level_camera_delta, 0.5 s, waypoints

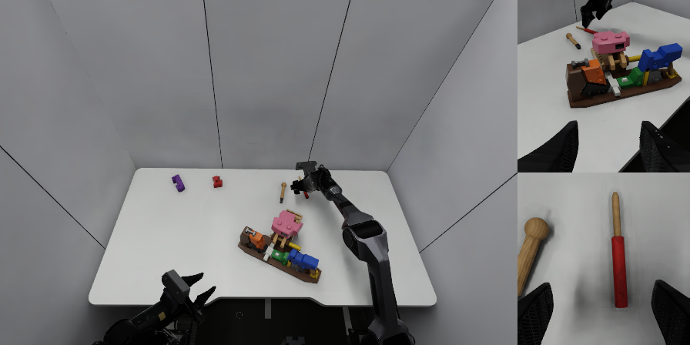R 214 902 664, -6 89 46, 98 -3 18, 70. L -126 750 225, 62 44 65, 73 0 -69, 43. Camera 970, 2 77 63, 100 -2 0

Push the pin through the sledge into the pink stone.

R513504518504497500499 L500500500500500500501
